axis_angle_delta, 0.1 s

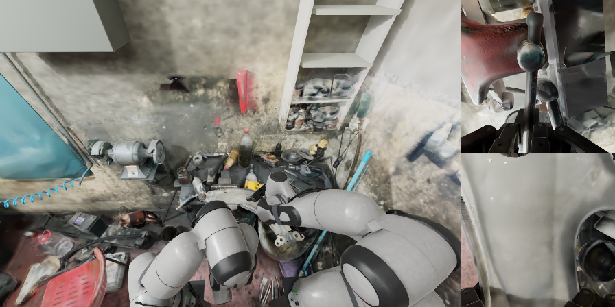R 337 -172 125, -7 -2 -100, 65 -76 -3, 85. L 329 155 68, 98 22 -5, -9 18 -98, 14. Camera -57 32 1088, 67 0 -74, -3 -100 -2

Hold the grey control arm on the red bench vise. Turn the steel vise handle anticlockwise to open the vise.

right position: 2.4 0.6 1.7; rotation: 0.36 -0.90 -0.25 2.6; gripper: 8.2
left position: -0.2 0.9 -5.8; rotation: -0.99 -0.07 0.11 28.9; gripper: 0.0
